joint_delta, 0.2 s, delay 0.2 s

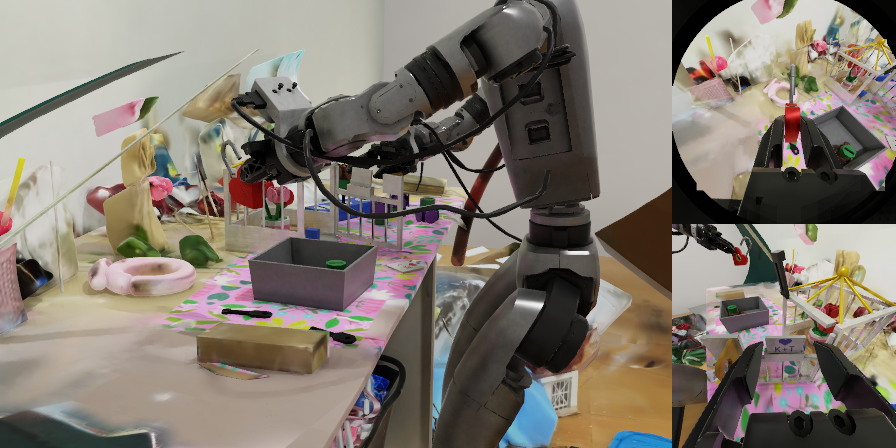R joints -16 -55 46 9 47 -32 32, 245 -93 118, 48 86 -21, 87 -49 0, 55. L joints 10 93 -12 20 -82 -16 -45, 284 314 186, 77 -49 -42, -54 -84 0, 16. Camera -66 1226 368, 26 -94 -24, -96 -26 0

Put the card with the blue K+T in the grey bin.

R499504503503494501503484 L500500500500500500500484
